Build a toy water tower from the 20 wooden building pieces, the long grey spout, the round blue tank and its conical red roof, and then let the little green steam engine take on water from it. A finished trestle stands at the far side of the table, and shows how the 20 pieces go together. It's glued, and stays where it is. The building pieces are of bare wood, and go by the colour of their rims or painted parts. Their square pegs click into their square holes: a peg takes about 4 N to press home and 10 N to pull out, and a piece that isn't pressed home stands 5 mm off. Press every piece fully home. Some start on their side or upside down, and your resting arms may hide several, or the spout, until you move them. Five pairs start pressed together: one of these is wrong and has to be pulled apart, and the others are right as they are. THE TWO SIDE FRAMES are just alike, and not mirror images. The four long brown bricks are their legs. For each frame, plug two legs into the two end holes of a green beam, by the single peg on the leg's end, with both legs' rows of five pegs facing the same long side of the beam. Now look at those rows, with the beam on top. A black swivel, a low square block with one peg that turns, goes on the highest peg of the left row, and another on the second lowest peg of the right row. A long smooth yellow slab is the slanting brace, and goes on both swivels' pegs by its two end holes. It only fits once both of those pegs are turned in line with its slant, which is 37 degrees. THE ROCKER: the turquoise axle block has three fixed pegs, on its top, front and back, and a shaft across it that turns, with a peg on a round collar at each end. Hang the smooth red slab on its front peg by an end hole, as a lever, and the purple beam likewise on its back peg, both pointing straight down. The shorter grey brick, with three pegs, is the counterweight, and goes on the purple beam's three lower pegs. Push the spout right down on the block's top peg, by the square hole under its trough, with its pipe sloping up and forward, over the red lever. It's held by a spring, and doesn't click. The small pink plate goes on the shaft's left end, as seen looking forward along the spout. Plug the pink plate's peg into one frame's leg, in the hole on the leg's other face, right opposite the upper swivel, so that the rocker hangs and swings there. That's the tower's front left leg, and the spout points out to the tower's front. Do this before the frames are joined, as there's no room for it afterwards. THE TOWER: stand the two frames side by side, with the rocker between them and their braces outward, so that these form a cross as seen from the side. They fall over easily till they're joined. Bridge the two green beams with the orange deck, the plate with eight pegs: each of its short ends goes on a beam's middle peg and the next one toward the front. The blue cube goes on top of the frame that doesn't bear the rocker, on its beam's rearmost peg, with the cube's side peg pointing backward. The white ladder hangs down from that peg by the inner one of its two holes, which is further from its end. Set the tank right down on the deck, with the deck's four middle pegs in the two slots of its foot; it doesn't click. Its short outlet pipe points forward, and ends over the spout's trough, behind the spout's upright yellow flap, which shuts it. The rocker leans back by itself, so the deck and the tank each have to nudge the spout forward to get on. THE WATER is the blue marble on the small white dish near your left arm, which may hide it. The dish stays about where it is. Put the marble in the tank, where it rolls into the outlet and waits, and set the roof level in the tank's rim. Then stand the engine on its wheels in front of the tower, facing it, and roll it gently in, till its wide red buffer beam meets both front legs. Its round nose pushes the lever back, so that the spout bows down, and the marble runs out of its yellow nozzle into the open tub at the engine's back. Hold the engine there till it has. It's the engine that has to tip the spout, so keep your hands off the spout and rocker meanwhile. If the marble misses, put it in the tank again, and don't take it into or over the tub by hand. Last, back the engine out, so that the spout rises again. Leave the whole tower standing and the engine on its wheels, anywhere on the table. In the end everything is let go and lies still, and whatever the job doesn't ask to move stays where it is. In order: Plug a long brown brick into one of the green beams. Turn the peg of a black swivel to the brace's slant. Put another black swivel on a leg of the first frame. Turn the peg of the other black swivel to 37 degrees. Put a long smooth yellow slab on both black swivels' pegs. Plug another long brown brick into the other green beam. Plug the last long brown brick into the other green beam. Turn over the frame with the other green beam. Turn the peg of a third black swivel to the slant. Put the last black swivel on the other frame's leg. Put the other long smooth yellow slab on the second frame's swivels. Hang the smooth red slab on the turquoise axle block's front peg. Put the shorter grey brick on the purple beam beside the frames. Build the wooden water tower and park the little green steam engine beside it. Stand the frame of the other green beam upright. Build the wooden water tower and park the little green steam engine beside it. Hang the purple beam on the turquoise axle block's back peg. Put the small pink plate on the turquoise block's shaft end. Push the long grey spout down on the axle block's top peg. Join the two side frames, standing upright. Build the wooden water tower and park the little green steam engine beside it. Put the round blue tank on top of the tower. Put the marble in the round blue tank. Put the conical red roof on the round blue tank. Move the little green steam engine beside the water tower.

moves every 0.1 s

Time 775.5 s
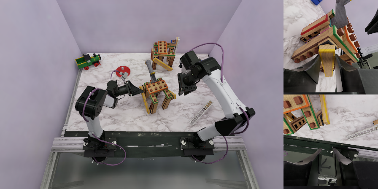C561 R565677353492597522600506507030 L508702372593501536522420445031

R569550536495540498509
R568551539497534499515
R568552538497530499509
R571553529496528500515
R572553522496526500509
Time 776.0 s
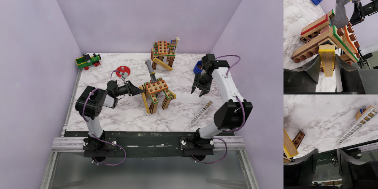C561 R595696363503599512592502460051 L508702372593501536522420445031

R572553508496524501514
R570551499496523502509
R559545491496520503509
R550539487497518503500
R534531487498513503500
